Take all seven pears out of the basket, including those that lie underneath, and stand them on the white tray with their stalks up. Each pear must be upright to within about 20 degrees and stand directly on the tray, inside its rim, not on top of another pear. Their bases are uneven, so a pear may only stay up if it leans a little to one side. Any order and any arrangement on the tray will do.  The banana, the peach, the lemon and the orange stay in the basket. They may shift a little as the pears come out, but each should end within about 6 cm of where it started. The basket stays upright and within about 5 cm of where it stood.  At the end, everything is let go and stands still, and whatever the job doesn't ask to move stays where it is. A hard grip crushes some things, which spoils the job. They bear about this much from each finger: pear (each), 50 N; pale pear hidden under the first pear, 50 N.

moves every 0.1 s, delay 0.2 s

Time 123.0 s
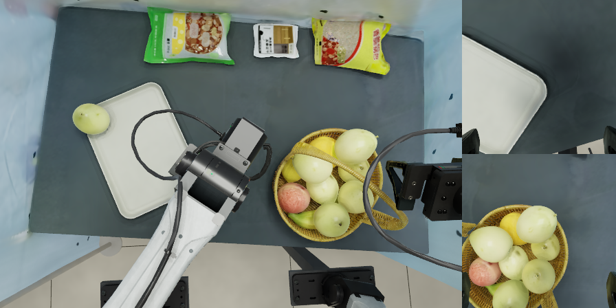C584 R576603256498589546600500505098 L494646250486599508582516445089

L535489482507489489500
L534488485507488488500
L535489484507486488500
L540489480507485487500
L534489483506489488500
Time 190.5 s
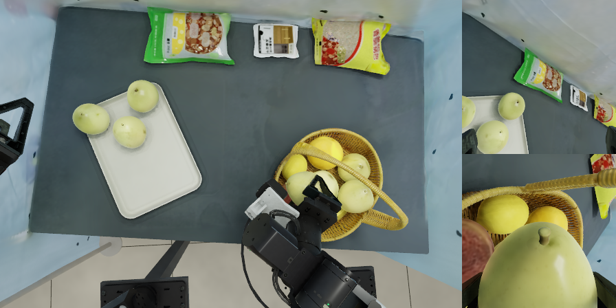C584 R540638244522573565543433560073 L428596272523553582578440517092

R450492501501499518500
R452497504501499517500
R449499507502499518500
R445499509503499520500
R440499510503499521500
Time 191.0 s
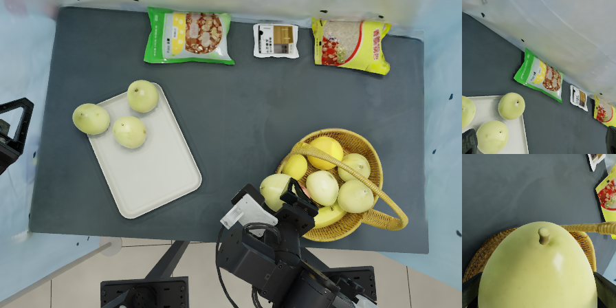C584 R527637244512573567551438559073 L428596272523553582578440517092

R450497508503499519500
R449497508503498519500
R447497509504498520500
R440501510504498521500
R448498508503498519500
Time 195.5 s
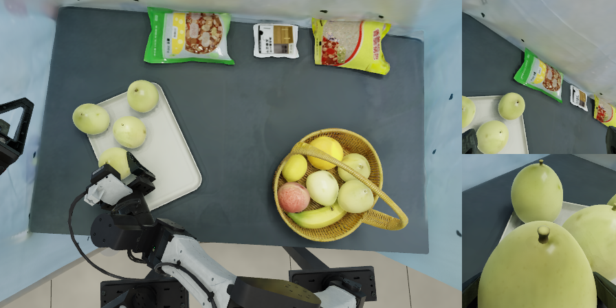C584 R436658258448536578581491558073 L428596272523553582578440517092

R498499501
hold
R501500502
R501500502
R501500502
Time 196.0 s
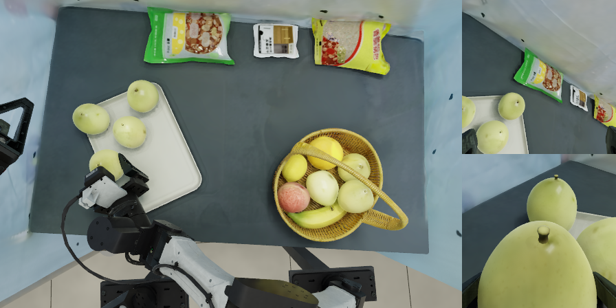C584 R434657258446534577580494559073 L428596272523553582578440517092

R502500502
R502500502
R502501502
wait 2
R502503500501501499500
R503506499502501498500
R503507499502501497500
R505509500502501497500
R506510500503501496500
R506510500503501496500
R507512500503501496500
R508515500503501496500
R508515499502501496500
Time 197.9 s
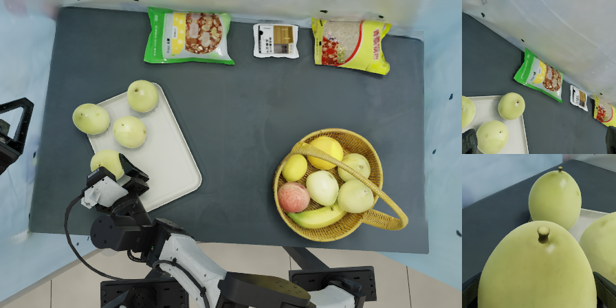C584 R434661258446533577580493560073 L428596272523553582578440517092

R511518498502502496500
R510515499502502496500
R510511499502502496500
R510509499502502496500
R510509499502502495500
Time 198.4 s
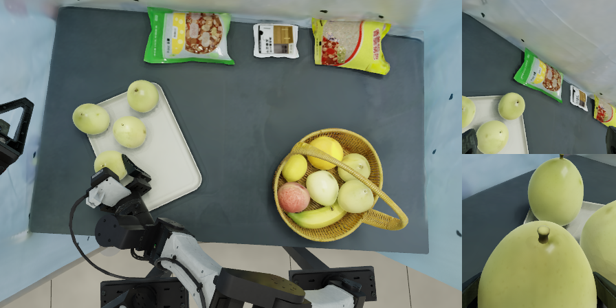C584 R434664258446533577580493560073 L428596272523553582578440517092

R510510499501502495500
R508508499501501496500
R505505499501501497500
R503503499
R502503499
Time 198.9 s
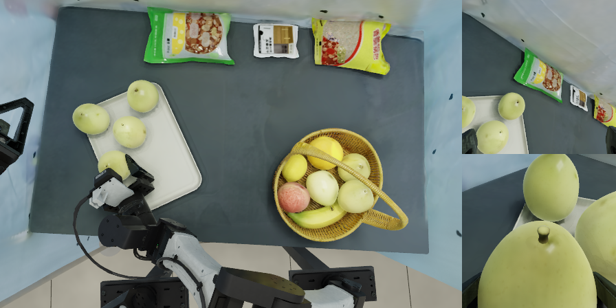C584 R436666258447533578581490558073 L428596272523553582578440517092

R502503498
R501503498
R501503498
R500503498
R500503498
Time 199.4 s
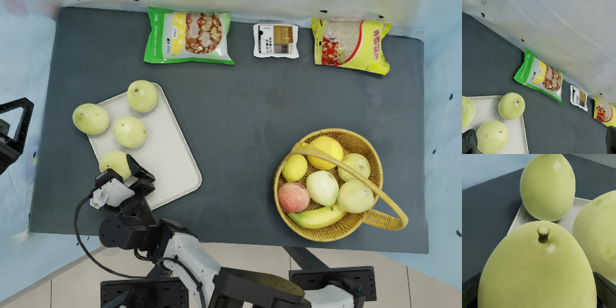C584 R437666258448533579581489558073 L428596272523553582578440517092

R500503498
R500503498
R500503498
R500503499
R500503499
R500503499
R500503499
R500503499
R500503499
R500503499
R500502499
R500502499499499499515
R500502499499499499515
R500502499499499500510
hold
R499498501
R499498501
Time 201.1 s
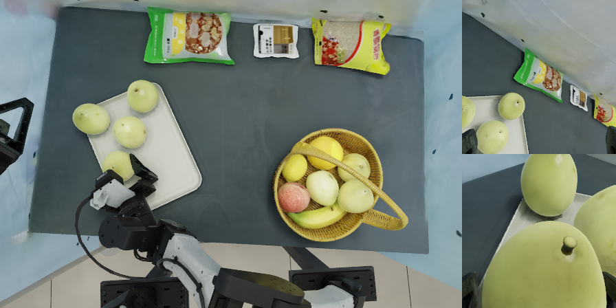C584 R437667258449534579581488558087 L428596272523553582578440517092

R503493496
R506487491
R508481488
R506473487
R506469490500501503500
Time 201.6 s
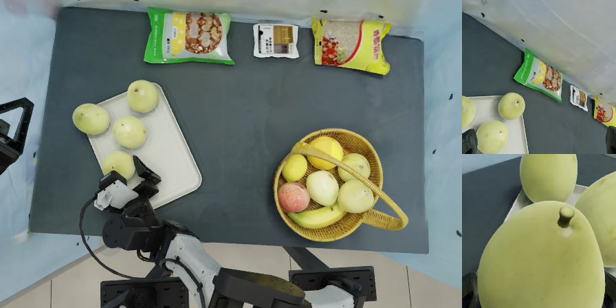C584 R439668255448537577579487559087 L428596272523553582578440517092

R507468493500502503500
R511470496499502502500
R513472497498502501500
R517474499496502500500
R519474500494502499500
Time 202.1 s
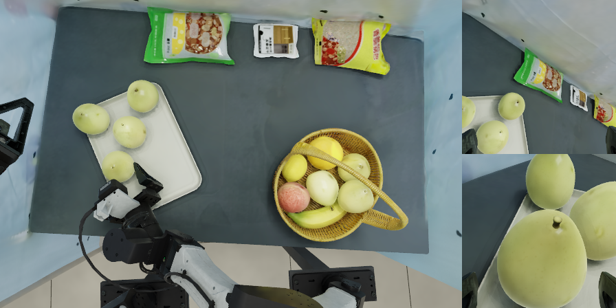C584 R442662252448538576579488560087 L428596272523553582578440517092

R525474502492502498500
R530474505490502497500
R539477510488502496500
R545480515486503495500
R537488512488502495500
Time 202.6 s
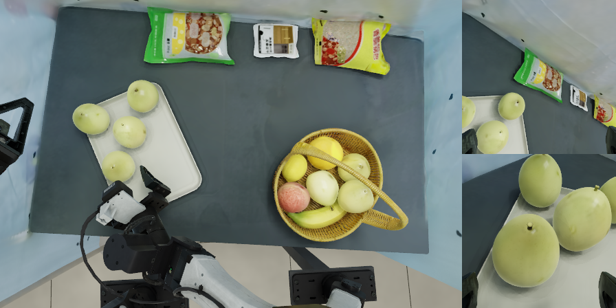C584 R451653251450548572579490561087 L428596272523553582578440517092

R535491513488502495500
R537494513487501494500
R541492516486501493500
R544487522487502494500
R541485522487501495500
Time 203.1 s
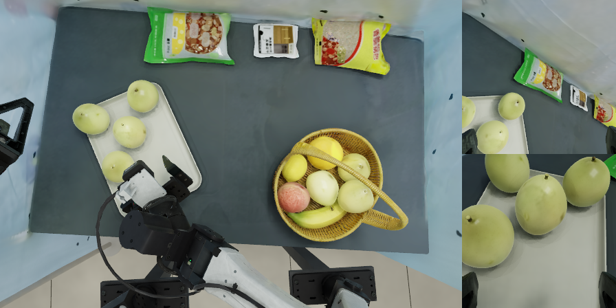C584 R466650258456562565580493560087 L428596272523553582578440517092

R538484523488500495500
R525482516491499497500
R525479516493499498500
R527478517492498498500
R533476522491498497500
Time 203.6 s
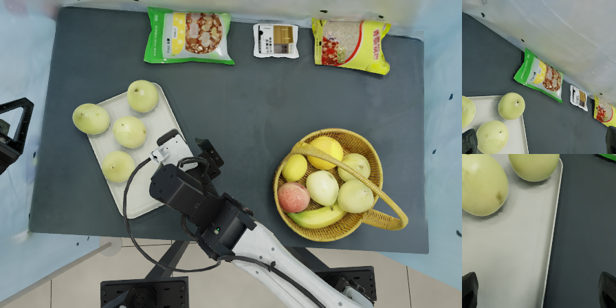C584 R480650265463575556581496558087 L428596272523553582578440517092

R527475521495499498500
R528477518494499498500
R530480514493498497500
R535478518491498497500
R529480516494499498500
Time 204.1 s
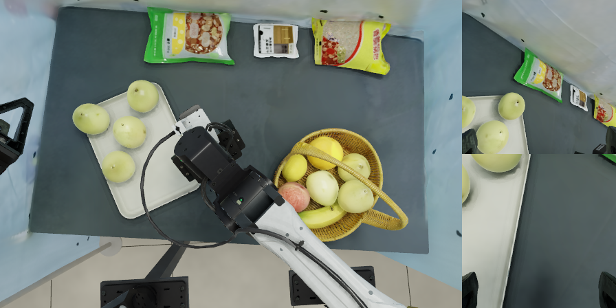C584 R490647272467581548582499557087 L428596272523553582578440517092

R530484515493498497500
R532490512491497496500
R536489516489497496500
R531494515491499496500
R531499512489498495500
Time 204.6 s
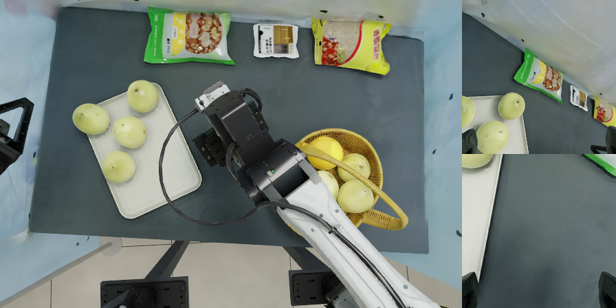C584 R504640282471586542583501555087 L428596272523553582578440517092

R533502509488497495500
R537499513487497495500
R532499511490498496500
R534500508489498496500
R535501504488497496500
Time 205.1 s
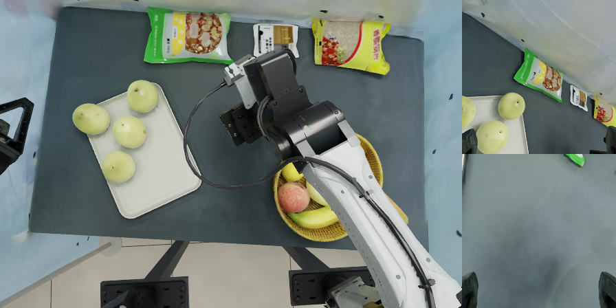C584 R517639289476591534584503554087 L428596272523553582578440517092

R540500508487497496500
R534501505489498497500
R536503500488498497500
R537504495487497497500
R540503497487497496500
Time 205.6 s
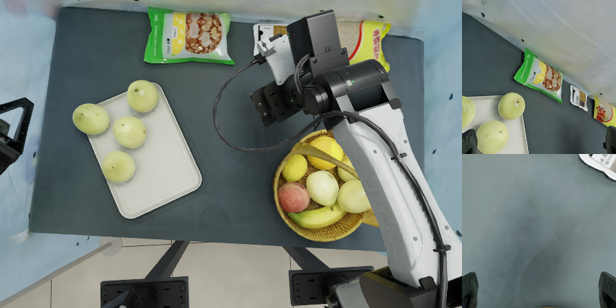C584 R530638294479595525584504553087 L428596272523553582578440517092

R546504494486498496500
R548505489485498495500
R539505485486497496500
R538505479485497496500
R539506474485497495500
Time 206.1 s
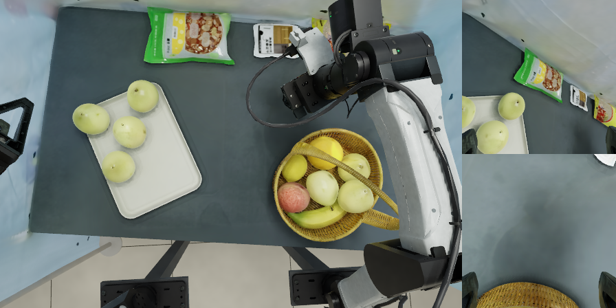C584 R545638295484597515585506553087 L428596272523553582578440517092

R533505476487497496500
R533506471487497495500
R533507465486497493500
R530508465486497493500
R530503458487497493500
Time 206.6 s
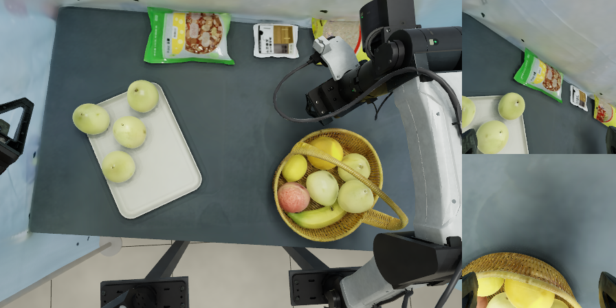C584 R556641289487599503584509554087 L428596272523553582578440517092

R529497454489497493500
R529495449489497492500
R527491448490497492500
R526492447489497492500
R524493448489497492500
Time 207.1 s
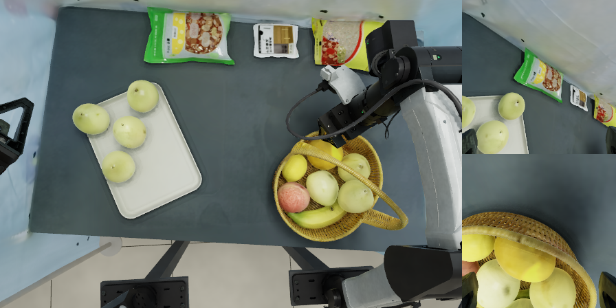C584 R564645276494599490583511555087 L428596272523553582578440517092

R523493447487497492500
R521491448487497492500
R518490455489498493500
R517490458489498494500
R516490462490498494500
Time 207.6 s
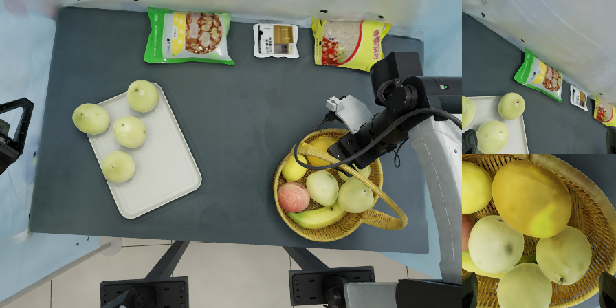C584 R569646260502598480582510556087 L428596272523553582578440517092

R514491464490498495500
R513491466490498495500
R512491468490499496500
R512491470491499496500
R511490473492499496500
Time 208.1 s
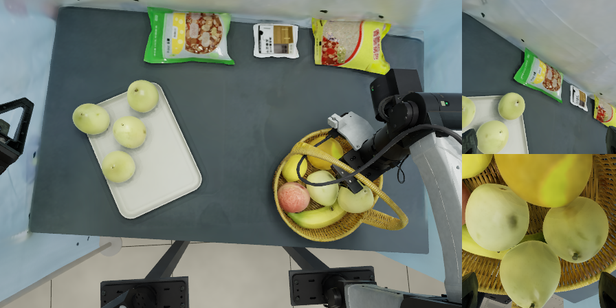C584 R572646253505597475582510557087 L428596272523553582578440517092

R510491475492499497500
R509493475493499497500
R509495474492499497500
R510495475493499497500
R509493481494499497500
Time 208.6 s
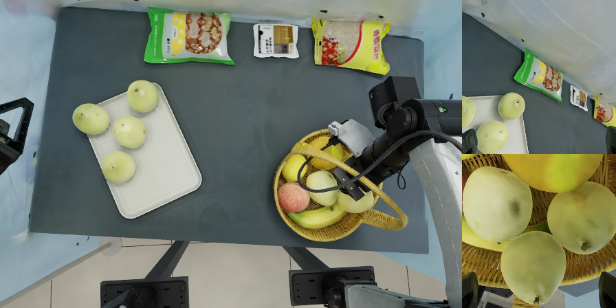C584 R573647249507596472582511557087 L428596272523553582578440517092

R509492484495500498500
R508491486496500498500
R508491486496500498500
R507491486496500498500
R507491486496499498500
R506492486495499498500
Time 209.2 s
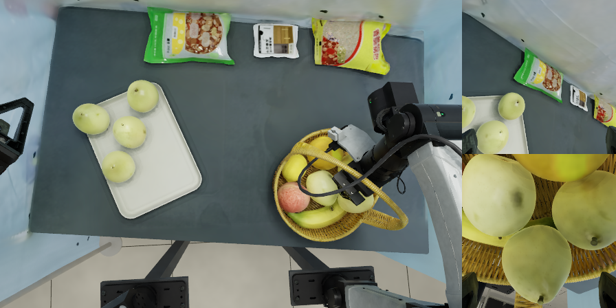C584 R573647248508595471582510557087 L428596272523553582578440517092

R504494488495499499500
R502497491496500499500
R501499495
R500499497
hold
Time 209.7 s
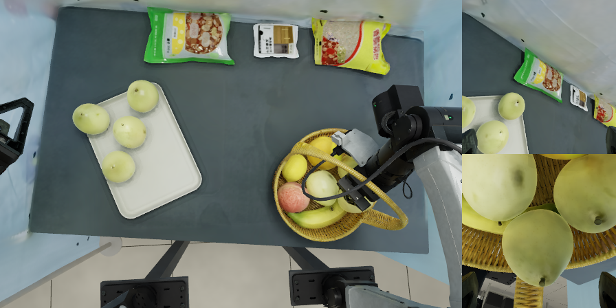C584 R575645245510594468581511557087 L428596272523553582578440517092

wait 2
R501508497500501504500
R503517494501503508500
R503524494502503509500
R500526502505502508500
R496524509508500507500
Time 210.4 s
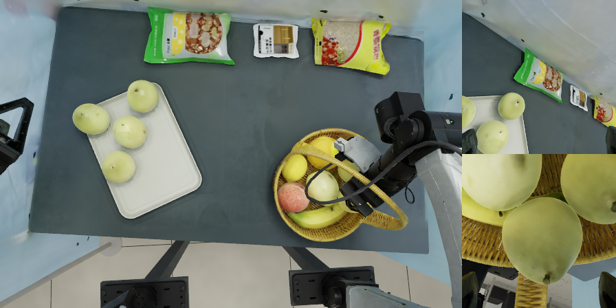C584 R578648240506592462583516554087 L428596272523553582578440517092

R494522513509500506500
R495515514509500505500
R495513515508500505500
R495513514508500504500
R495514512507501504500
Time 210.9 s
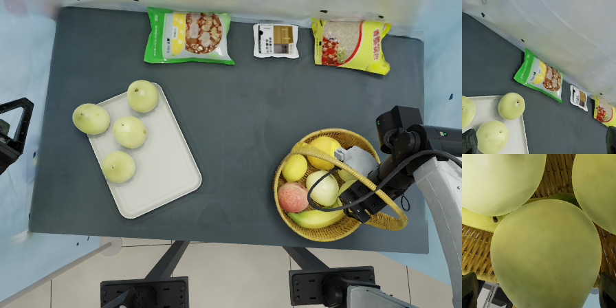C584 R578654238504593463582518554087 L428596272523553582578440517092

R495514511506501504500
R495513511507501504500
R496513511507501504500
R495510512506501503500
R496507513506501503500
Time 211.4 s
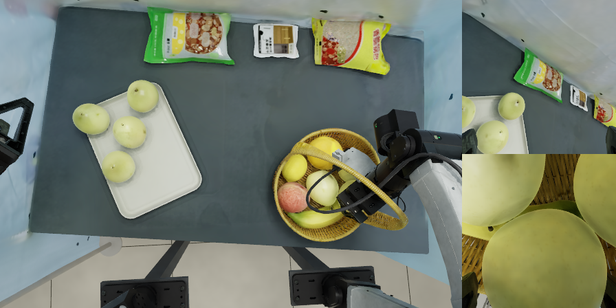C584 R577658237503593464582519554087 L428596272523553582578440517092

R496506513506501503500
R496506513506501503500
R496506512505501503500
R496506512505501503500
R497505510504501503500
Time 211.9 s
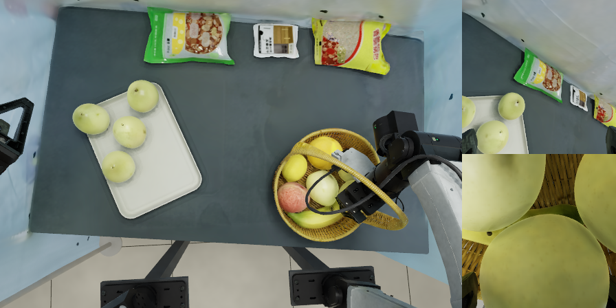C584 R577658238502594465582518554087 L428596272523553582578440517092

R497504507503500502500
R498503504
R499502502
hold
hold
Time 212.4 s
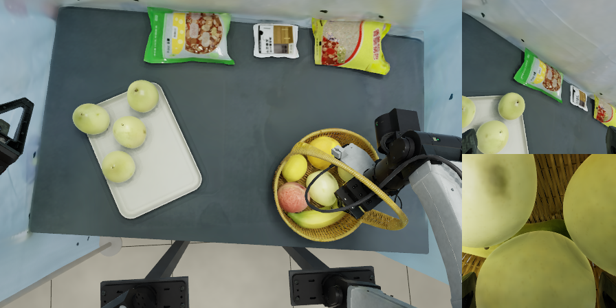C584 R577659241500595470582517555087 L428596272523553582578440517092

hold
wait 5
R500501499499500500495
R500500499499500500495
R500500499499500500489
R500499499500500500489
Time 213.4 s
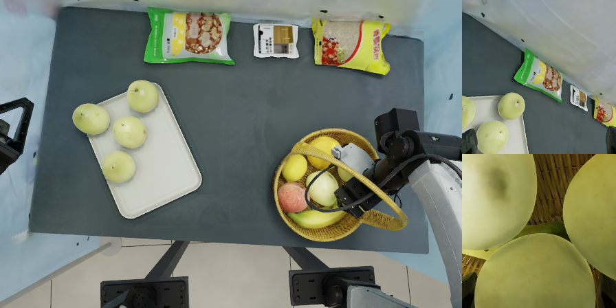C584 R577659241500595469582518555083 L428596272523553582578440517092

R500499499500500500489
R500499499500500499489
R500499499500500499495
R501499499500500499495
R501499499500501499495
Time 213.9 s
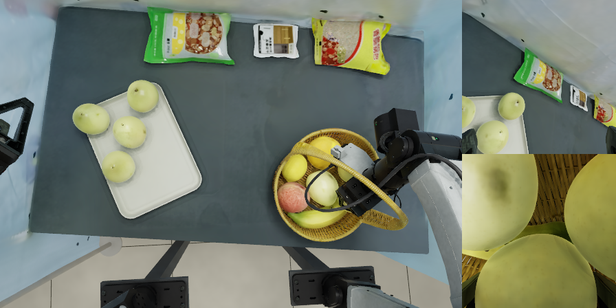C584 R576660240500595469582518555075 L428596272523553582578440517092

R501499499500500499505
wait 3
R499491500500501501500
R498483501501502502500
R496477503501502502500
R495470504501502503500
R493467506502503504500
R492468506502504505500
R490469507503504506500
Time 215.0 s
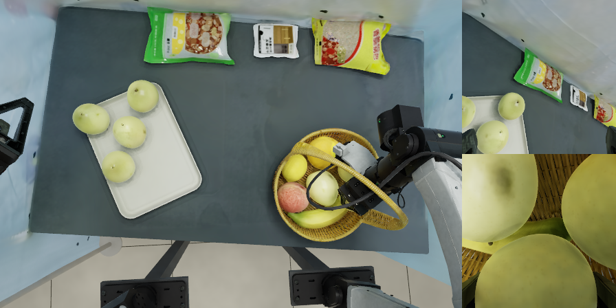C584 R576655242499595470582518555075 L428596272523553582578440517092

R490470508503505506500
R490472509503505506500
R490473511503505506500
R490475512503505506500
R490477514502505506500
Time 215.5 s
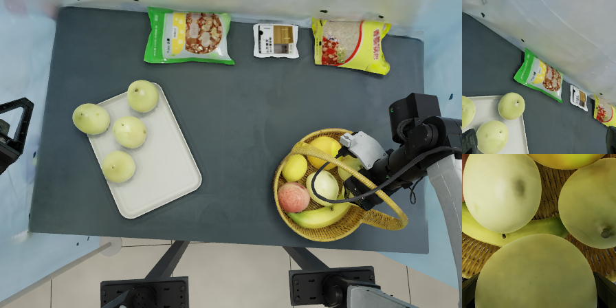C584 R574646247494597475583519553075 L428596272523553582578440517092

R490481516502505507500
R490483518502505507500
R489482523503505507500
R488481529504506507500
R486481535506506508500
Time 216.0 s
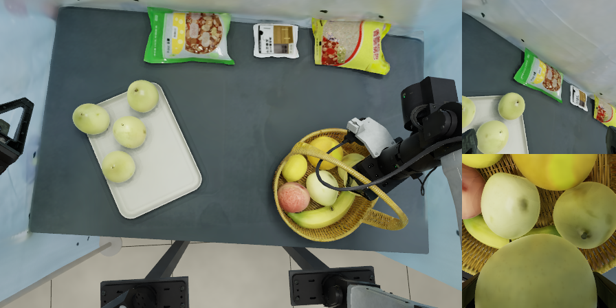C584 R573641254489597480584520550075 L428596272523553582578440517092

R484483537505506509500
R481485537505507508500
R478487539505507508500
R479489525503505507500
R474489526504504507500
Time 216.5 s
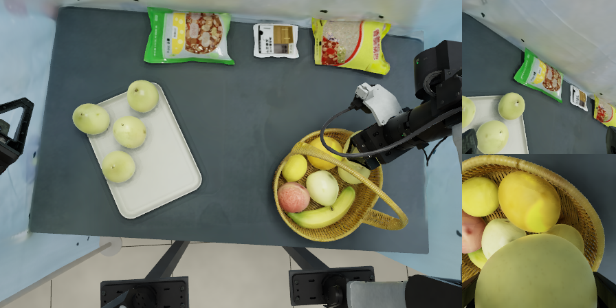C584 R570638270484598490587519547075 L428596272523553582578440517092

R471489528504505506500
R471489529505505506500
R465491530506505506500
R461492528506506505500
R463491528507505505500
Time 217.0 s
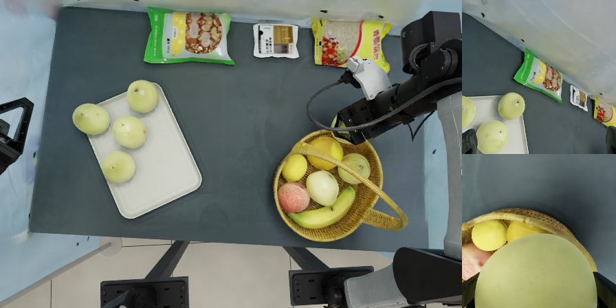C584 R562636279482598495588519544075 L428596272523553582578440517092

R457491527507505505500
R455492526508506505500
R457493525508506504500
R453494522508506504500
R451495521508506504500
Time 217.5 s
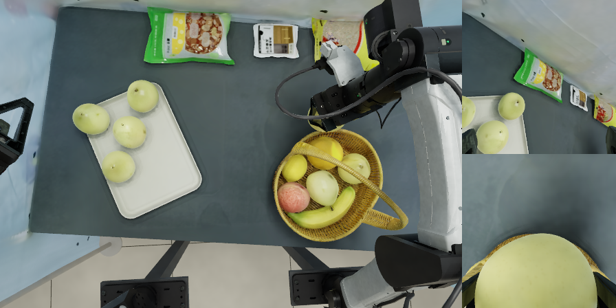C584 R550636284482598497589518541075 L428596272523553582578440517092

R450496520508506504500
R449498517507505504500
R449499514507505504500
R449500511507506503500
R461498512507505503500
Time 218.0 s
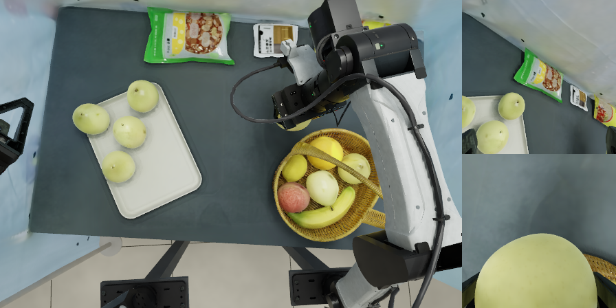C584 R531638283481598498591518538075 L428596272523553582578440517092

R462499509506505503500
R461501507505505502500
R455502504505505502500
R460501505506504503500
R459499503506504503500
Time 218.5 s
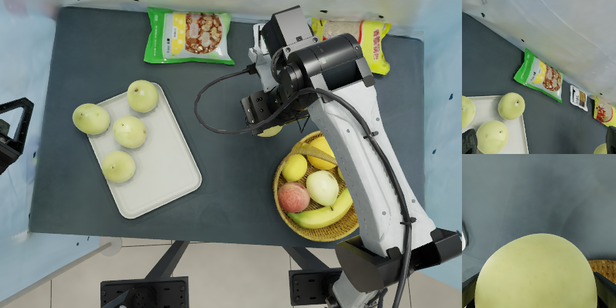C584 R519640280483598496592518535075 L428596272523553582578440517092

R460499502506505503500
R455501498505505503500
R461501500505504503500
R460502498505504504500
R460502497504504504500
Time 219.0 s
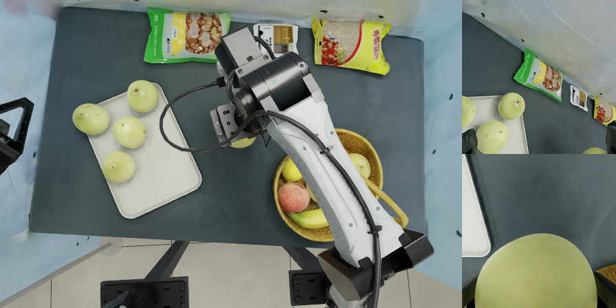C584 R505641274483599496593517533075 L428596272523553582578440517092

R455503494504505504500
R461503496504503503500
R459504495504504504500
R458502495505505505500
R453502494505505505500
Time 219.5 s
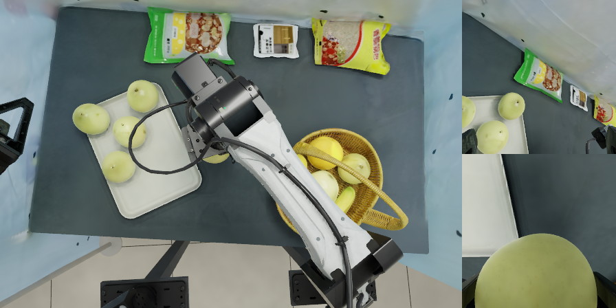C584 R493644266485599494594517531075 L428596272523553582578440517092

R459501496505504505500
R457503495505504505500
R457502495505505506500
R452502493506505506500
R457500496506503507500
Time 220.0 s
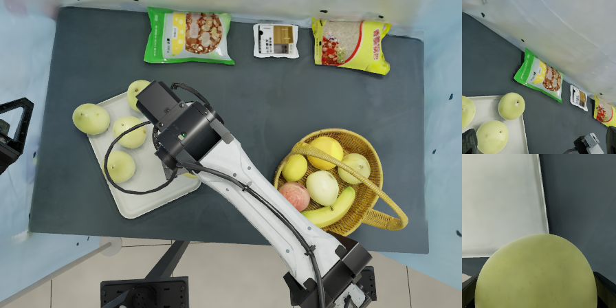C584 R483647259486599493595516528075 L428596272523553582578440517092

R456500494506503507500
R455500494505504507500
R451501492506505508500
R448503486505505508500
R451504483505505508500
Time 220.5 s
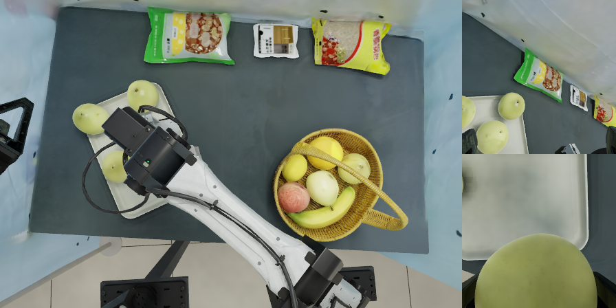C584 R471651252485599493595516526075 L428596272523553582578440517092

R457501490505504508500
R461500495506504508500
R464499500506505508500
R466499500506504508500
R468499500505503509500
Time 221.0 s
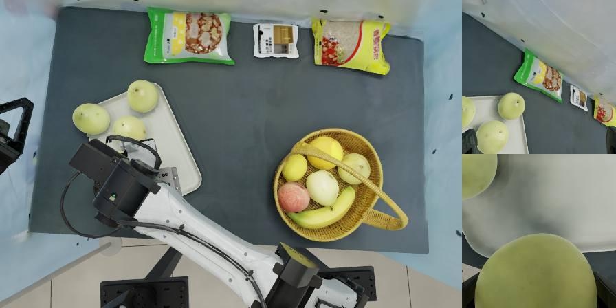C584 R460655242485599493596516523075 L428596272523553582578440517092

R470498501505502509500
R472498502505502508500
R475499503505502508500
R476501503505501507500
R477501504505501508500
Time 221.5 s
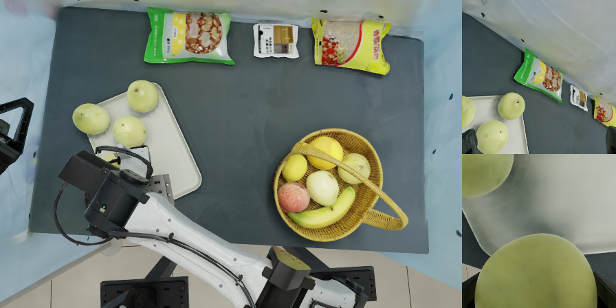C584 R457657240485599493596516521075 L428596272523553582578440517092

R479503504505501507500
R480505503504501506500
R481501504504501506500
R481499504504500507500
R482499505504500506500
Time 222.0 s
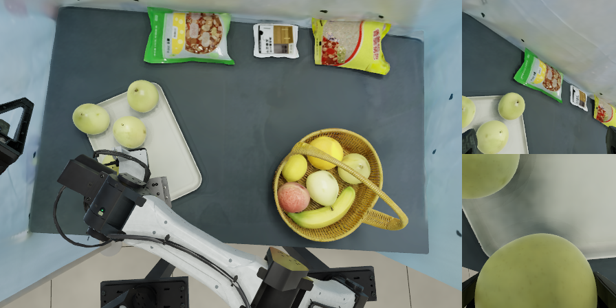C584 R455658239483598494596518520075 L428596272523553582578440517092

R483499505504500506500
R484499504504500506500
R484499504504500506500
R485499504504500505500
R489499503503500504500
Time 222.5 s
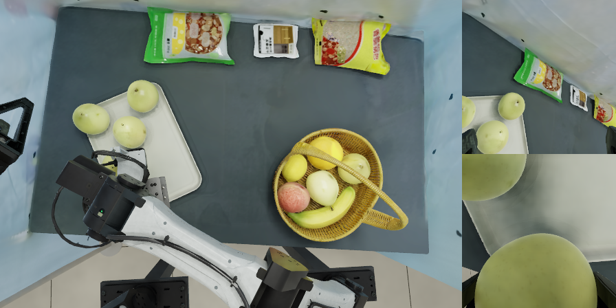C584 R454658239481598496596519520075 L428596272523553582578440517092

R494499503
R497499503
R499499502
hold
hold
